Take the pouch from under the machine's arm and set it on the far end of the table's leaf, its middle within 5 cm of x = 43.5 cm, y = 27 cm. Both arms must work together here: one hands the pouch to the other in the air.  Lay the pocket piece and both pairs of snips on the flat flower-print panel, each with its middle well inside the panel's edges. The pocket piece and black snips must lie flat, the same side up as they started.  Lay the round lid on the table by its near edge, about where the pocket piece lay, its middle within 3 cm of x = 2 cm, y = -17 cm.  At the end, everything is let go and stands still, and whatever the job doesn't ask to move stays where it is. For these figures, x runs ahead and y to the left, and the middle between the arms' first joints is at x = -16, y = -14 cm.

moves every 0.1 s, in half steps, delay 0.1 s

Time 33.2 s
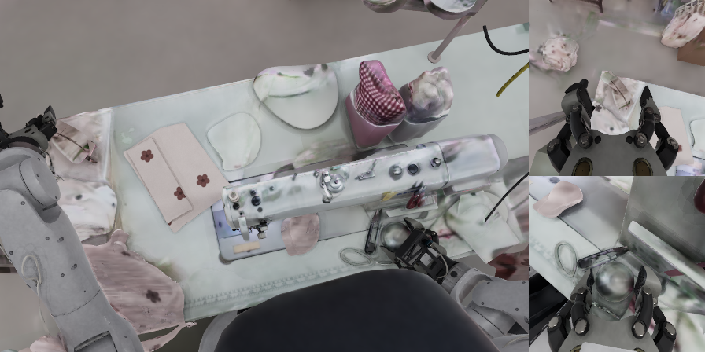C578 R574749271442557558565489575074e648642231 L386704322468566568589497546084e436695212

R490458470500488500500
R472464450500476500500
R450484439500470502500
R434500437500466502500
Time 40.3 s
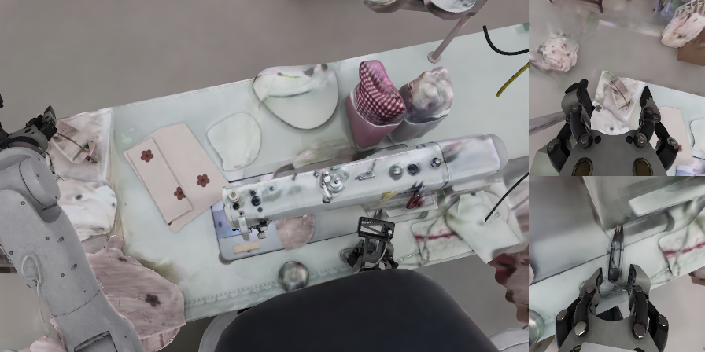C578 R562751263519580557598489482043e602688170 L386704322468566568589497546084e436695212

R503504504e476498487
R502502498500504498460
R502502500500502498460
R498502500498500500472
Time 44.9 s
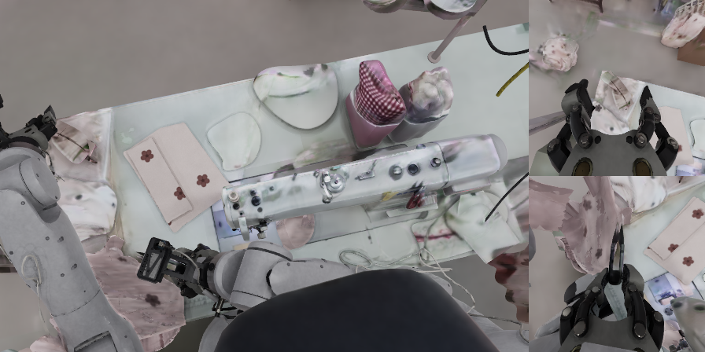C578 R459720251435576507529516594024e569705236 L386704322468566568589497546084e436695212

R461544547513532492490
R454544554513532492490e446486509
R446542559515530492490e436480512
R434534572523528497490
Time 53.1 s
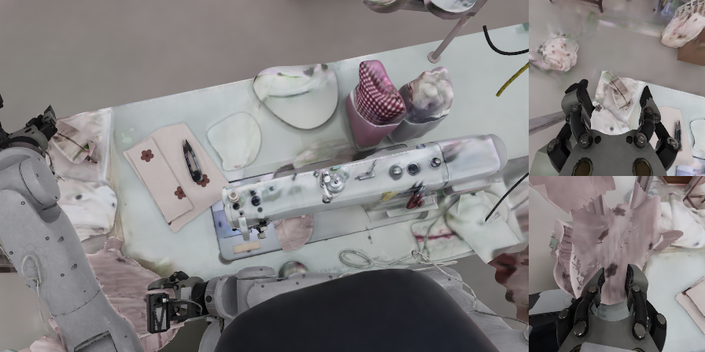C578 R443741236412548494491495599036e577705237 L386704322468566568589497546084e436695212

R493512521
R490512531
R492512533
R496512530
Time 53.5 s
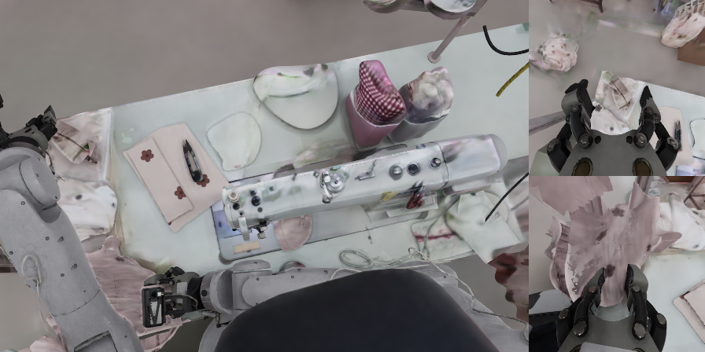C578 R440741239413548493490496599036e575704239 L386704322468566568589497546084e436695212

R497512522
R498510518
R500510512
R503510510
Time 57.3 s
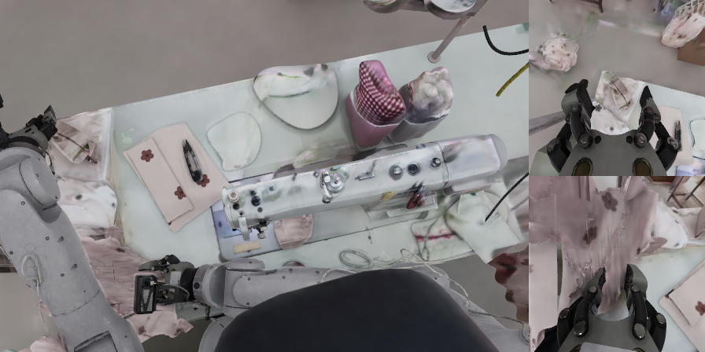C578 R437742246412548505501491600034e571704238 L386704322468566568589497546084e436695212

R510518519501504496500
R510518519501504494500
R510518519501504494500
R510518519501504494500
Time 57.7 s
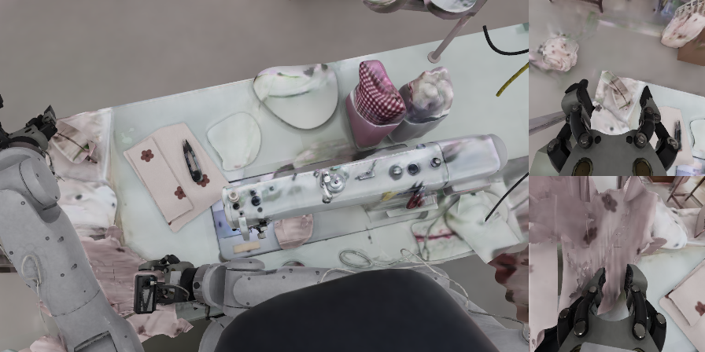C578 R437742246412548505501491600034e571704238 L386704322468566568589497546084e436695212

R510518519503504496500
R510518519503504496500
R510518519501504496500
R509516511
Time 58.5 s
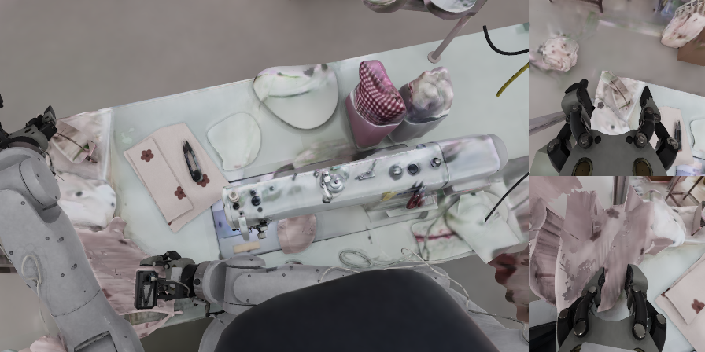C578 R437743249413548507502491600036e571704238 L386704322468566568589497546084e436695212

R506512503
R506512503
R506512503
R506510503
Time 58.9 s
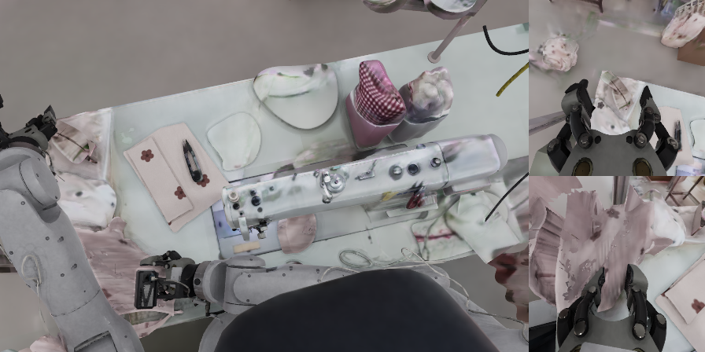C578 R437743249413548507503491600036e571704238 L386704322468566568589497546084e436695212

R506510503
R506512501
R506512501
R506510503
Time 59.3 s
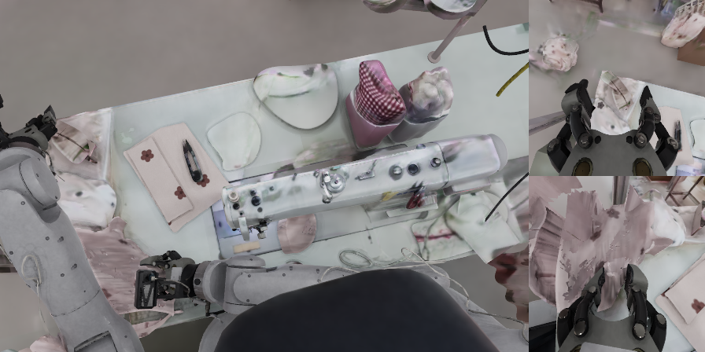C578 R437743249413548507503491600036e571704238 L386704322468566568589497546084e436695212

R506510503
R506510503
R506512501
R506512501
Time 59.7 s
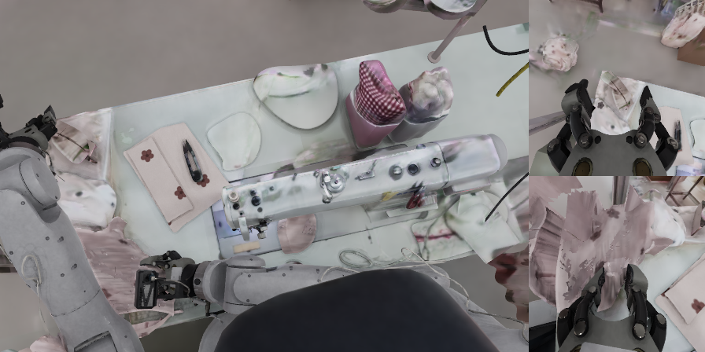C578 R437743249413548507503491600036e571704238 L386704322468566568589497546084e436695212

R506510503
R506510503
R506510503
R506512501
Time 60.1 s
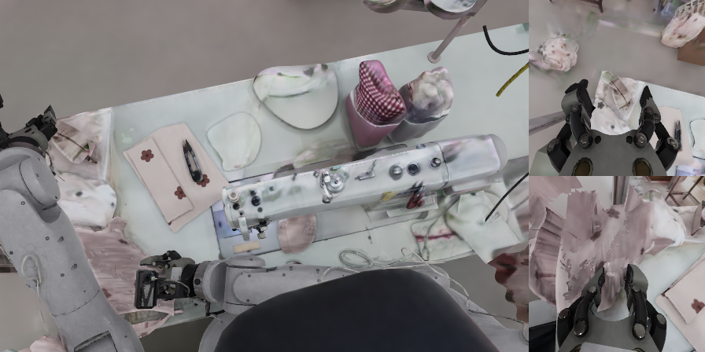C578 R437743249413548507503491600036e571704238 L386704322468566568589497546084e436695212

R506512501
R506510503
R506510503
R506510501
R506512501
R506510503
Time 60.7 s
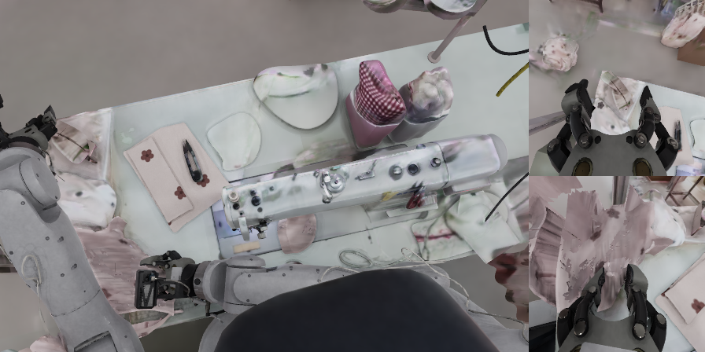C578 R437743249413548507503491600036e571704238 L386704322468566568589497546084e436695212

R506510503
R506510501
R506512501
R506510503
R506510503
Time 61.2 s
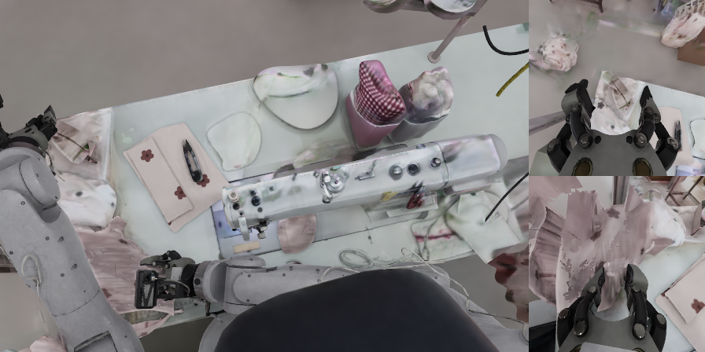C578 R437743249413548507503491600036e571704238 L386704322468566568589497546084e436695212

R506510501
R506510501
R506510503
R506510503
R506510501
R506510501
R506510501
R506510501
R506510501
R506510503
R506510503
R506510501
R504510499501498496500
R503510494501494496500
R501510492500492498500
R499510490500492498500
R500510488498492498500
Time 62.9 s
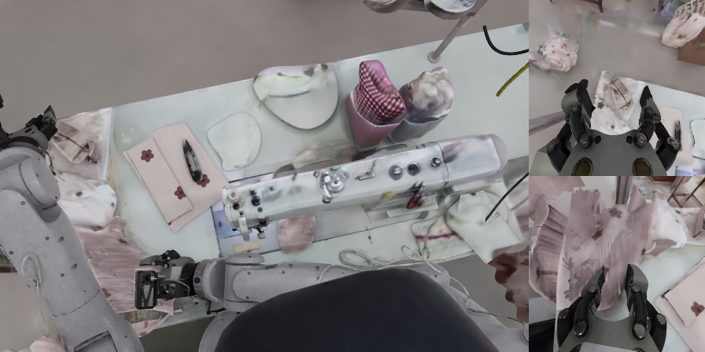C578 R437743248413549504499490599036e571704239 L386704322468566568589497546084e436695212

R498510486498492498500
R496508485498492498500
R496508483498492498500
R500508486
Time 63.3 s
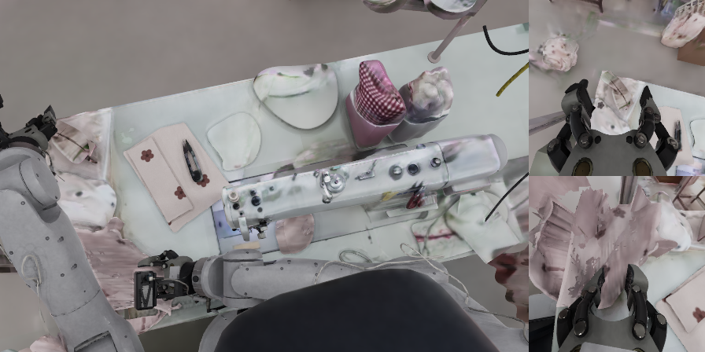C578 R436743248413549500494490599037e570703240 L386704322468566568589497546084e436695212

R502508488
R502508488
R502508488
R502508488
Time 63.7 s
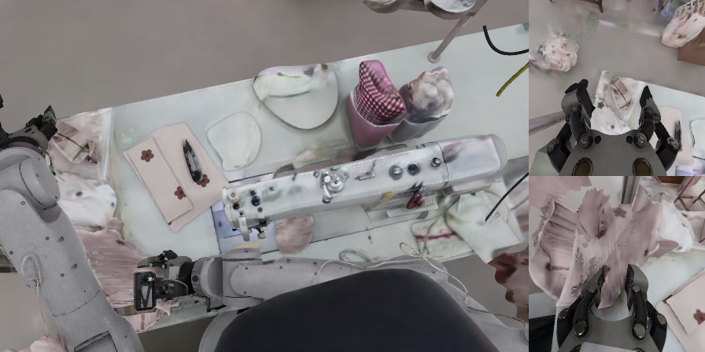C578 R436743247413549499494490599037e570703241 L386704322468566568589497546084e436695212

R502508488
R502508488
R502508488
R502508488
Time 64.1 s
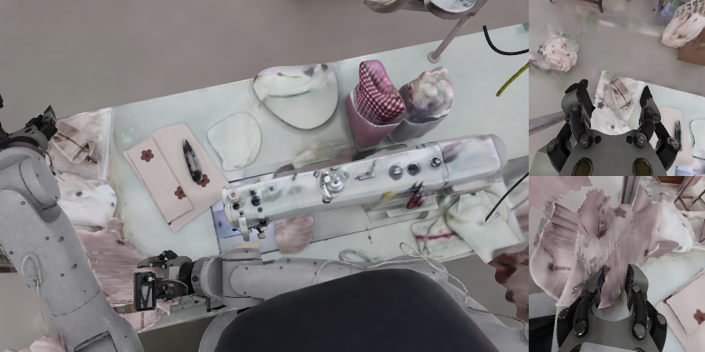C578 R436743247413549499494490599037e570703241 L386704322468566568589497546084e436695212

R502508488
R502508488
R502508488
R502508488
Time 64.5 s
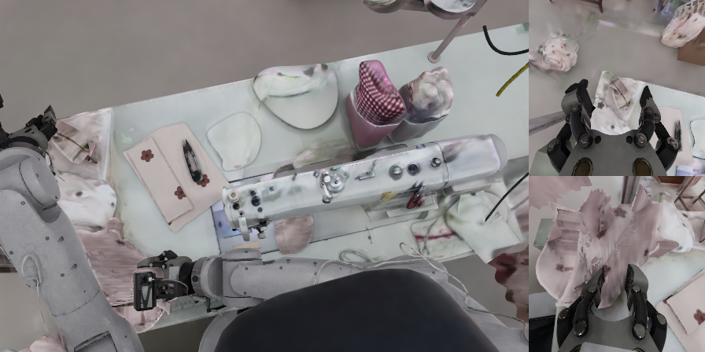C578 R436743247413549499493490599037e570703241 L386704322468566568589497546084e436695212

R502508488
R501508490
R501508490
R502508488
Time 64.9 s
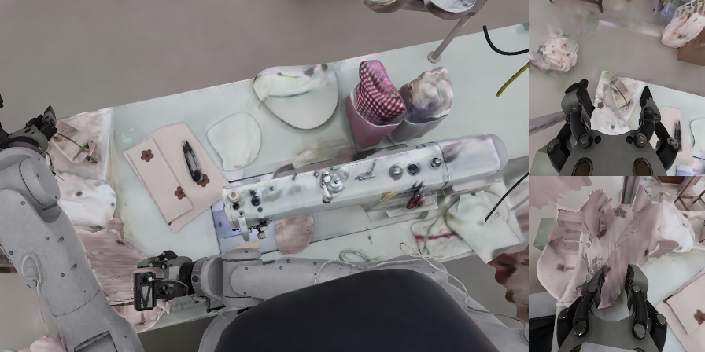C578 R436743247413549499493490599037e570703241 L386704322468566568589497546084e436695212

R501508490
R501508490
R501508490
R501508490
R501508490
R501508490
R501508490
R501500494
R502494498
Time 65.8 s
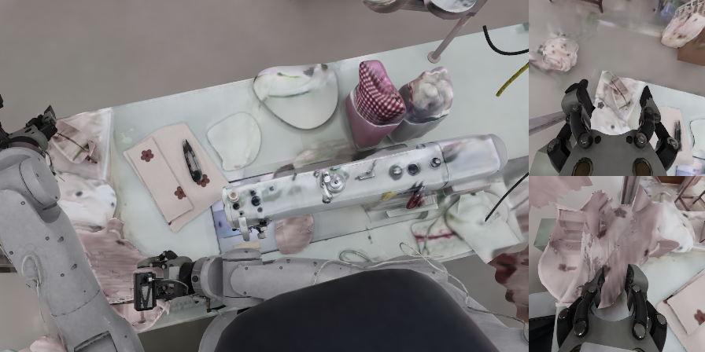C578 R436743247413549499493490599037e570703241 L386704322468566568589497546084e436695212

R502478498500498502506
R502466498499498504506
R516448498499500510500
R531430498496502514500
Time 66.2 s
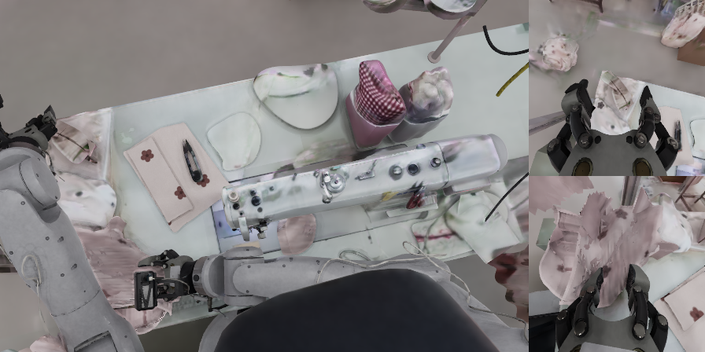C578 R438740247413549498493490599042e573703241 L386704322468566568589497546084e436695212

R572444493493506521500
R600458491492508529500
R620486490490508529500
R624492490490510529500
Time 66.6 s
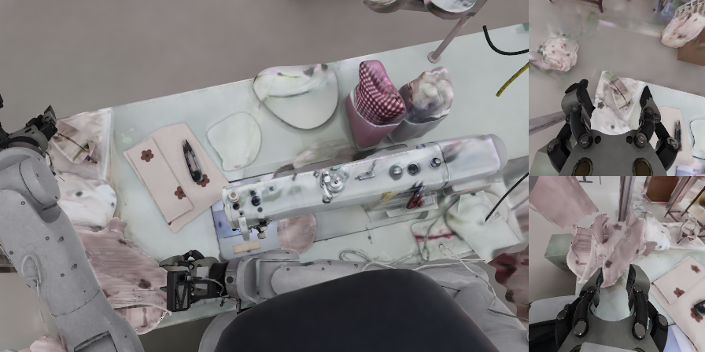C578 R455729247405530501499495600042e593702238 L386704322468566568589497546084e436695212

R624498492490512527500
R624500492492514527500e611458468
R623502498495518526500e599452469
R623504498497520524500
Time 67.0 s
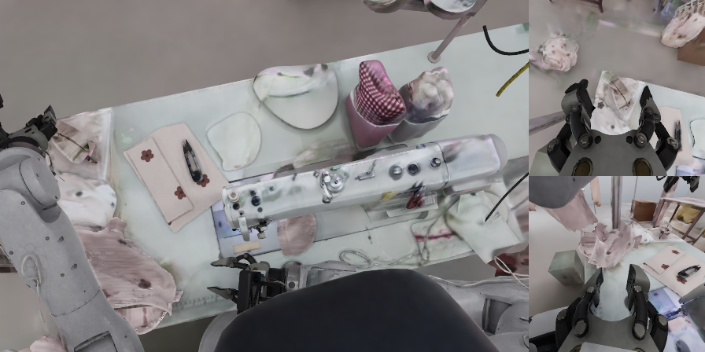C578 R479728247401510511511500599042e616696230 L386704322468566568589497546084e436695212

R614502509499526520500
R609504519504532517500
R591504526507534511500
R575506530505536505500
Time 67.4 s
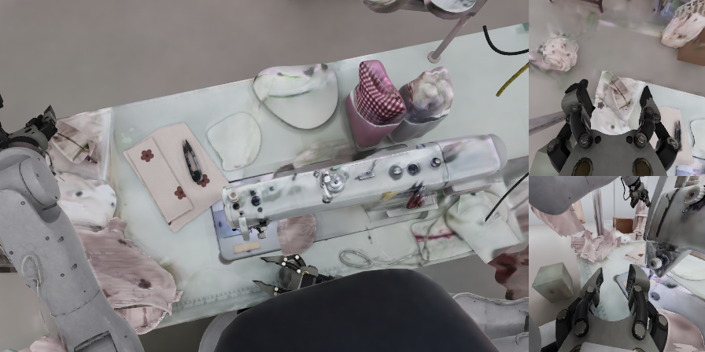C578 R499728252405498530530499595042e627689224 L386704322468566568589497546084e436695212

R558498536506538501500
R548498535506536499500
R548490533506536501500
R551486529506538501500
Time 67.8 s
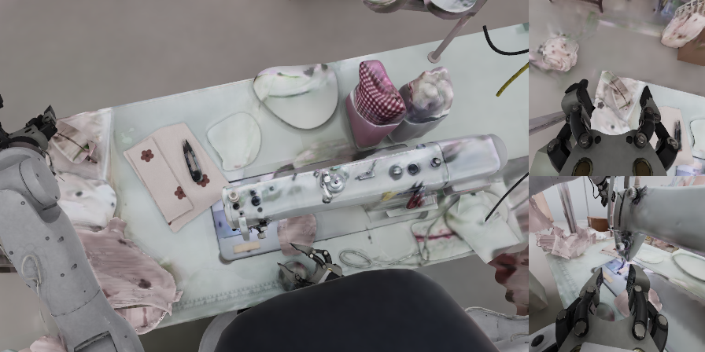C578 R514729262418496558558492581042e630686217 L386704322468566568589497546084e436695212

R558482520506538503500
R565480515505538507500
R576478508505538509500
R585474501507538511500
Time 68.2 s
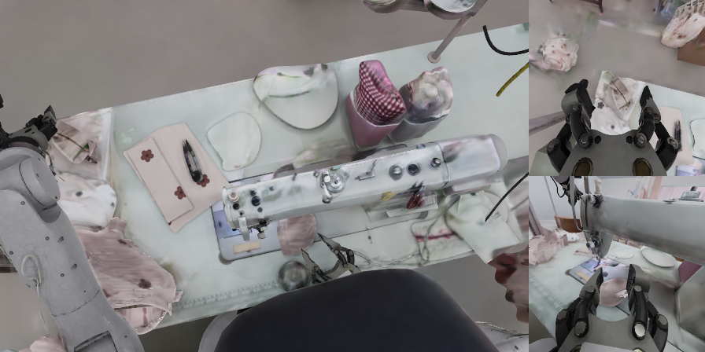C578 R528726267438491578579490561042e631685210 L386704322468566568589497546084e436695212

R596472493506536513500
R602470489506536513500
R610470492507534511500
R611468497507530511500
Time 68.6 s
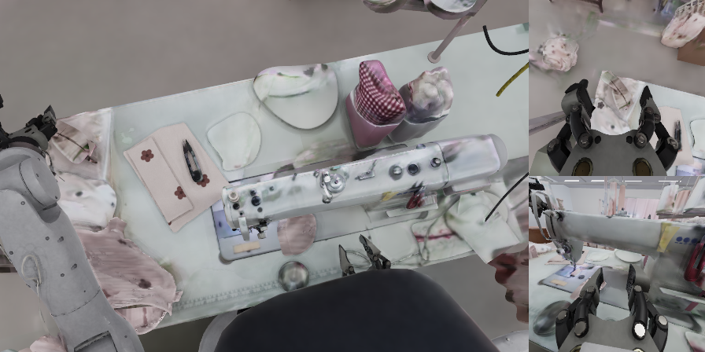C578 R547721266459483589591494541042e633681202 L386704322468566568589497546084e436695212

R611470513505522511500e522450455
R610472525501514508500e529442467
R602474536499506504500
R587476540498500502500
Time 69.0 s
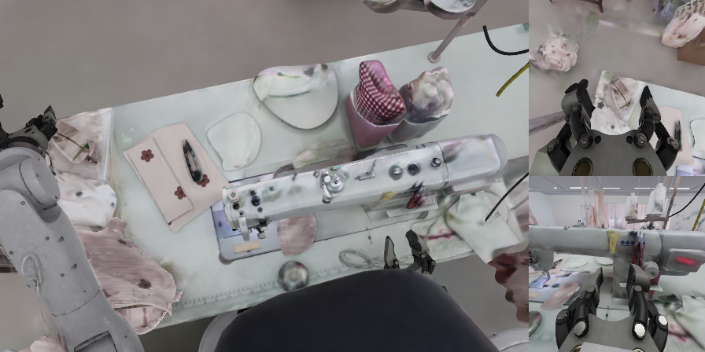C578 R570716271473479594596499528042e638672196 L386704322468566568589497546084e436695212

R545482524
R509490505e505488495
R498494498e498498488
R500496498
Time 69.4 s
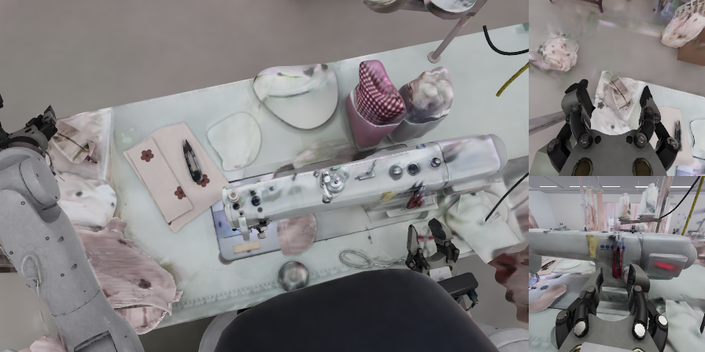C578 R578714275472480594596499529042e643665199 L386704322468566568589497546084e436695212

R500496498
R500496498
R498496498
hold
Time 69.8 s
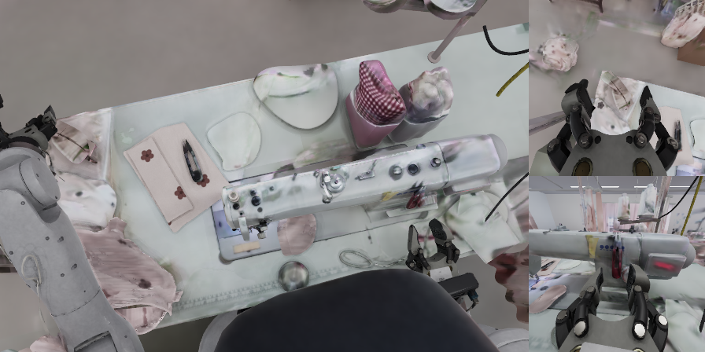C578 R578713275472479594596500528042e642665198 L386704322468566568589497546084e436695212

hold
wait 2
R495490522504498503500
R490482545508500503500
R489480549510500501500
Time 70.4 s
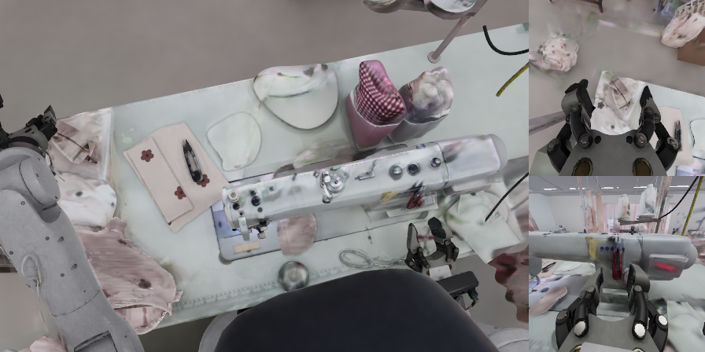C578 R577712278472477593596500528042e642666198 L386704322468566568589497546084e436695212

R490482541508500501500e489520494
R494488531506500501500e489516489
R499490526
R498496516
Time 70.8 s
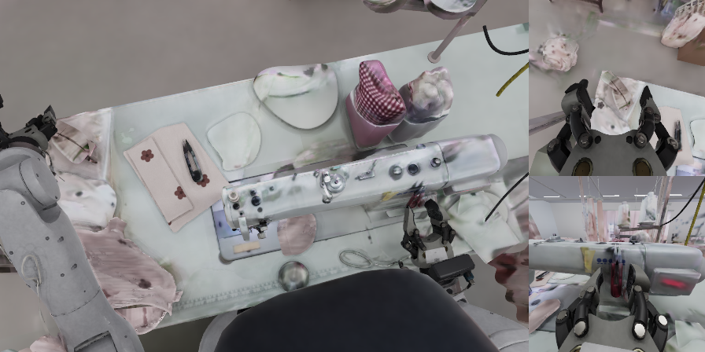C578 R575709285472473592596500529042e640669198 L386704322468566568589497546084e436695212

R499498506
R500500502502500500460
R500500502502500500460
R502500502500500500472
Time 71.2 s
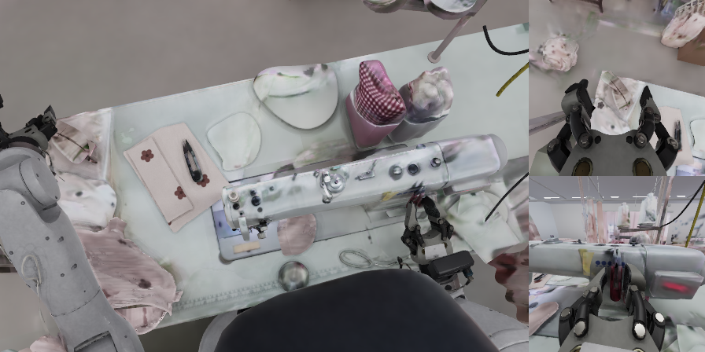C578 R575709286472472592596500529024e640669199 L386704322468566568589497546084e436695212

R502500502500500500483
R502500502500500500483
R502500502500500500483
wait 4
R503502480496498499490
R503504460492494497490
R484514437484486496490
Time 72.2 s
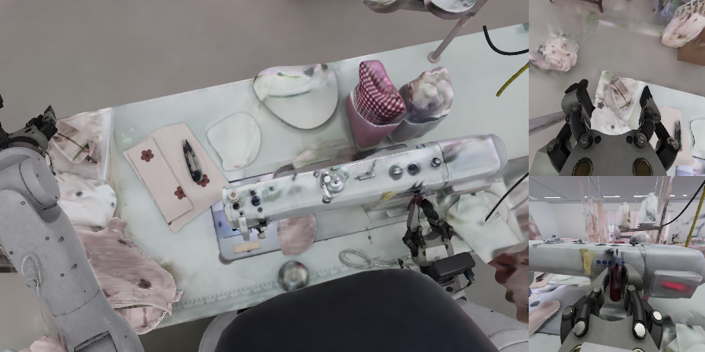C578 R576709283471474592595500530019e641668199 L386704322468566568589497546084e436695212

R464518425480478495490
R426524448484474496490e502494498
R396530478486472498490e486530498
R386522491490472503490
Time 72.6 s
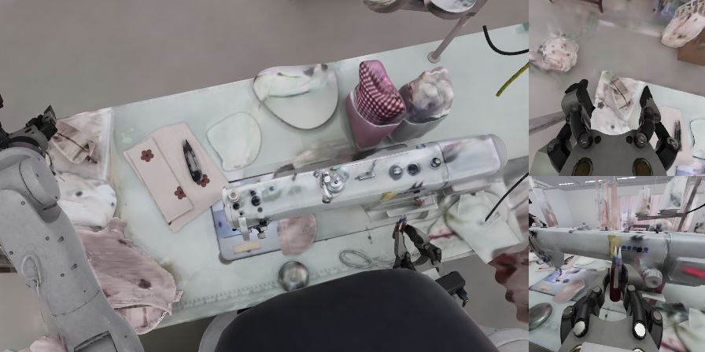C578 R562715272454488588589502546018e642665200 L386704322468566568589497546084e436695212

R383516488492472503490
R386512479491468505490
R387508469489466507490
R392506459487466504490
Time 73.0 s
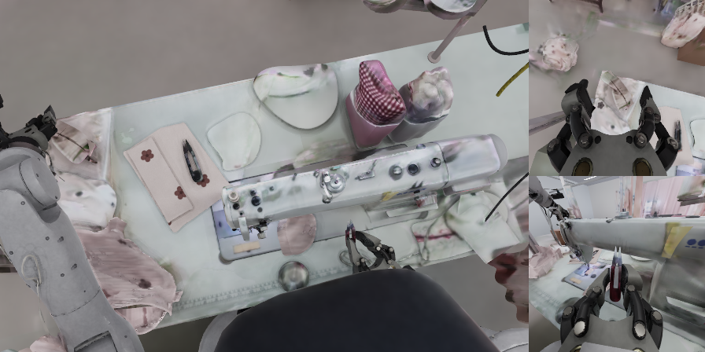C578 R538719267435494576575508566018e639673202 L386704322468566568589497546084e436695212

R395502454487464504490
R401492457489464505490
R406484463490464503490
R415470471490464503490e495516540
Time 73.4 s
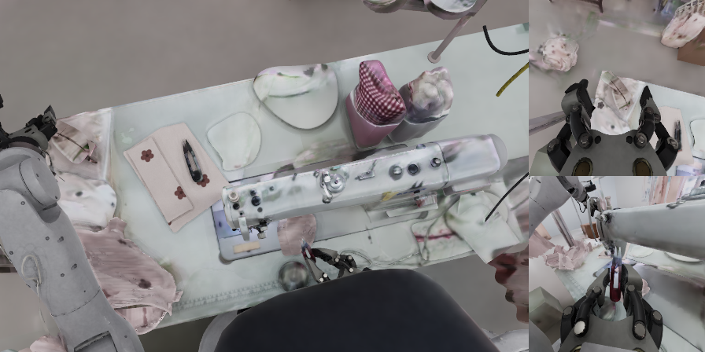C578 R520720258419499559558516580018e636678205 L386704322468566568589497546084e436695212

R422458480492464503490
R429444487492462503490
R434432493490464503490
R424434492486468502490
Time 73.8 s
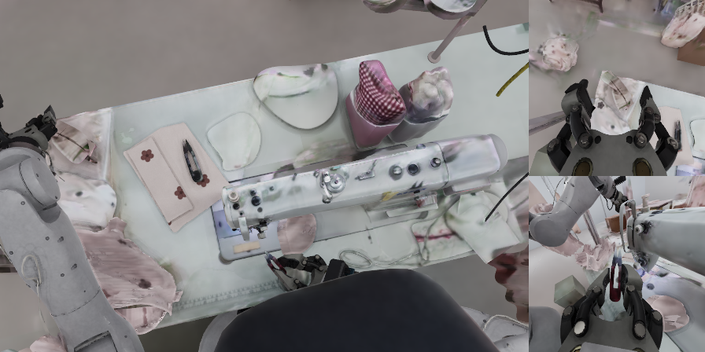C578 R504713252406503535534526590018e634681212 L386704322468566568589497546084e436695212

R413440488482470500490
R401446483476474497490
R394448478474478497490
R386458481476484495490
